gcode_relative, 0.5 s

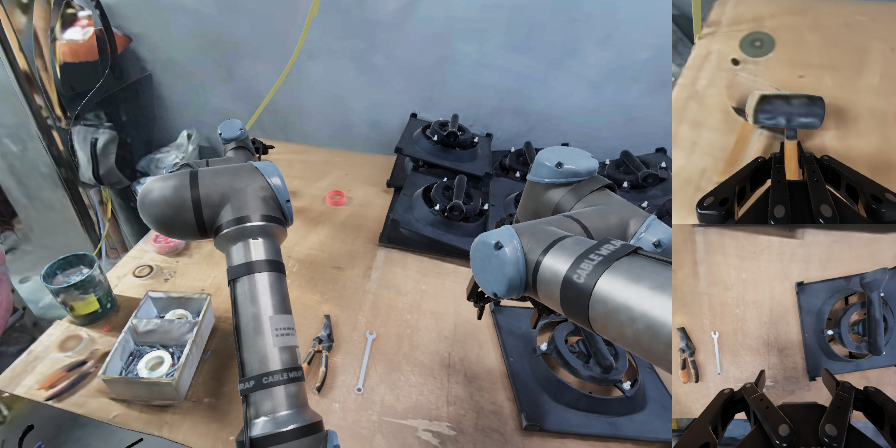R 403 -161 172, 0 0 -100, -1 -100 0, 87. L 910 522 23, 42 2 -91, 7 -100 0, 21. Camera -117 27 729, 78 18 -60, 22 -97 0

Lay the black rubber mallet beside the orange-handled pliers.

T1 G91 G1 X0.0 Y0.0 Z0.0 A0.0 B0.0 C0.0 S87.6
T2 G91 G1 X-78.1 Y-44.4 Z46.7 A0.0 B0.2 C-0.6 S0.0
